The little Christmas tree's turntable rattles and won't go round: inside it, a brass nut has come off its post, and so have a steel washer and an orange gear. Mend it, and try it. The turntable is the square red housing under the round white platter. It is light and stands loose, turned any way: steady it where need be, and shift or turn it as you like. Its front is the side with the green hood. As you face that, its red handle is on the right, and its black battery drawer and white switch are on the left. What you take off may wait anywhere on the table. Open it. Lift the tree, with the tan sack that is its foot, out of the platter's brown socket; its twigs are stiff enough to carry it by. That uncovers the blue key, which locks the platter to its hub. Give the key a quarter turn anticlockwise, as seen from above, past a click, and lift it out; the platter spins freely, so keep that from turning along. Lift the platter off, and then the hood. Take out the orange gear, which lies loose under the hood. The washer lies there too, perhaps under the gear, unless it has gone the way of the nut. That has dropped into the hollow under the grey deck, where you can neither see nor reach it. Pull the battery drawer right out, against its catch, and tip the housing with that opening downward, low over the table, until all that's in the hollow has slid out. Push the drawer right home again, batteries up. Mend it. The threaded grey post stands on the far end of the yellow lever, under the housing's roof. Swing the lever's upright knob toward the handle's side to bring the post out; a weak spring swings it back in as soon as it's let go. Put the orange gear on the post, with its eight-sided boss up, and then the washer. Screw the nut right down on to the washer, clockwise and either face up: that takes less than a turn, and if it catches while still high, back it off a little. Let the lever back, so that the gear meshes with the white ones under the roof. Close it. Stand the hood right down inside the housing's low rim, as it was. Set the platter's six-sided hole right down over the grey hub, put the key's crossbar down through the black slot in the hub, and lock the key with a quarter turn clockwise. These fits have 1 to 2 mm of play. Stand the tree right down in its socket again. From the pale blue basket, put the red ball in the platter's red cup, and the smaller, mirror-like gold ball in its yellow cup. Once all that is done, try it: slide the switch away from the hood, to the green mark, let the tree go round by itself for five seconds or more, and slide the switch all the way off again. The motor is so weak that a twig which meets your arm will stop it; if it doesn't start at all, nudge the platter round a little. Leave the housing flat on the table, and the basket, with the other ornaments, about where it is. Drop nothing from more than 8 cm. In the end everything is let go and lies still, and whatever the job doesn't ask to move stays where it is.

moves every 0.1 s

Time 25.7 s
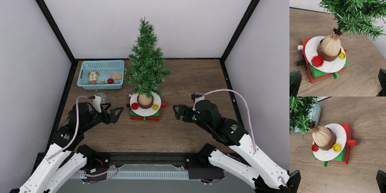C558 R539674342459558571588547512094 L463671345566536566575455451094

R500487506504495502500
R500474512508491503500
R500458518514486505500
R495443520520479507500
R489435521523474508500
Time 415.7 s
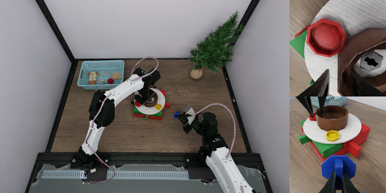C558 R540708348435537566572500570007 L495714372500600500567499574026

hold
hold
hold
hold
hold
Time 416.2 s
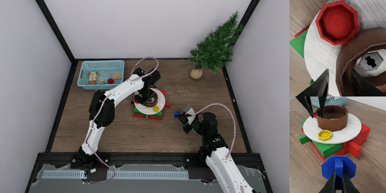C558 R540708348435537566572500570007 L495714372501600500567499574026

hold
hold
hold
hold
hold
L500487500
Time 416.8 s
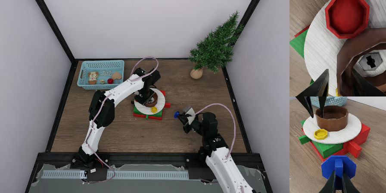C558 R540708348435537566572500570007 L495714372501600500567499574026

L500474500
L500467500
L498468499
L494481495500503503500
L492490493501506505500
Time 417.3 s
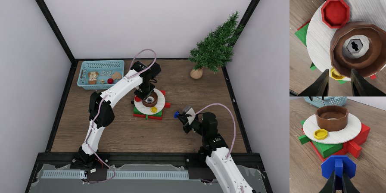C558 R540708348435537566572500570007 L496702374504600505567494574026

L492499493506512506500
L493499493512517506500
R495498507497496494494 L494498493516520505500
R489495515494493488494 L498492499520522502500
R484493521491489483494 L501489505523522500500
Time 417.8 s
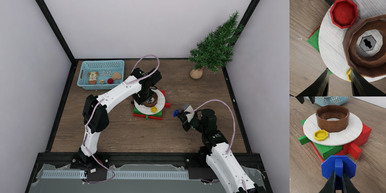C558 R538706351435543562569500572007 L493703368498599514581493558026

R482495523490487480494 L501492508523522500500
R484497521491487478494 L501495508523522501500
R485499518491486477494 L503495509523523501500
R486501516490486477494 L504494509524523500500
R487504513488486476494 L505492509524523500500
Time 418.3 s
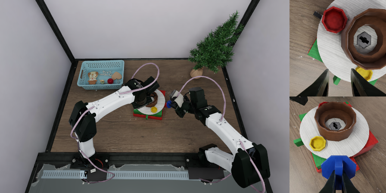C558 R530701363439565546556494583007 L491703366503594535593485532026

R488504512487486476494 L505491509524523500500
R489505510486486475494 L506490510524523500500
R491506508485486475494 L506491509524523500500
R492506506485486474494 L506491508524522500500
R493506504484485474494 L507490508525523500500
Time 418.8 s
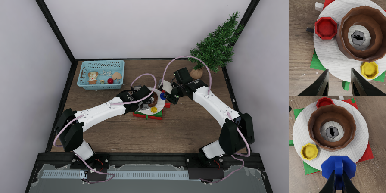C558 R522697374452583529540491591007 L490703365513584552599483502026

R494506503484485474494 L508488508525523499500
R491506502483486474494 L508488508525523499500
R488506501483486475494 L509487508525522499500
R482508496485490479494 L510486507525523499500
R479510490487493484494 L510486506525523499500
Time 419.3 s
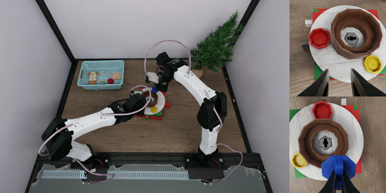C558 R511695384468594514523493597007 L489703364527572564595489472026

R486512483488496487494 L510487505525523499500
R491511484490498490494 L510489504524524498500
R497514487491501489494 L513496505522522497500
R500517489492502488494 L514503505520521496500
R500523490492502484494 L514510508516516495500
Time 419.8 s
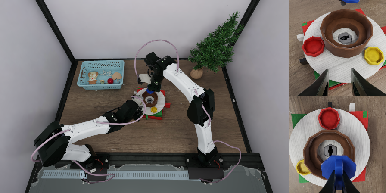C558 R504697383477597509519496598007 L489707363541560569586500449026

R501528489491502481494 L514513509512511495500
R505523489492502483494 L515508509509507494500
R509521488492502484494 L514509508507505494500
R512517487493502486494 L511509507506504494500
R511513489494502488494 L509511506504503495500
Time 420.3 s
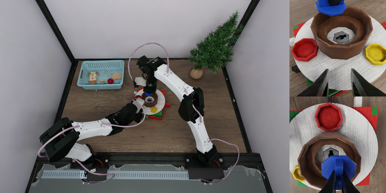C558 R502703384489599505520497598007 L491713364546555570582503443026

R509513488494501489494 L508511505503502495500
R509513488493501489494 L507508505503502495500
R509511489494501491494 L506504504503502495500
R509511489494501492494 L504502503503502496500
R510512488494501493494 L504500502502502496500
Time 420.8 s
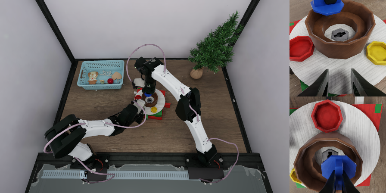C558 R502705384494600505520497598007 L492716365547553570582502443027

R509514488495500493494 L503500502502502497500
R509517488494500493494 L503501502501502497500
R509516487494500493494 L502501501501502497500
R508512489495500495494 L502501501501501497500
R507511490496500495494 L502500501
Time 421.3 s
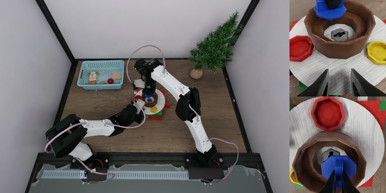C558 R502708383496600503520497598007 L493716365549552570582501442027

R508510490495501495494 L503498501
R507507490496500495494 L502497501
R507506490496500496494 L500498501
R507506490496500496494
R506505492496500496494
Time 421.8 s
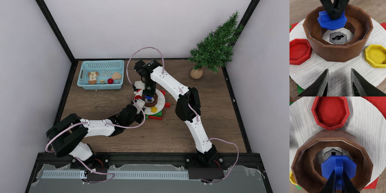C558 R503710382498600501520499598007 L493716366550550570581500442027

R504500495
R503499497
hold
hold
R499499502
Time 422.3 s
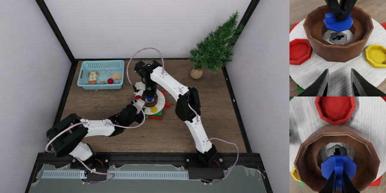C558 R504710380500600499520501598007 L493716366550550570581500442027

R498499502
R499500502
hold
R500502500
hold
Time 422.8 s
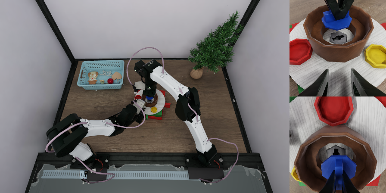C558 R504709381500600500520500598007 L493716366550550570581500442027

hold
hold
hold
hold
hold
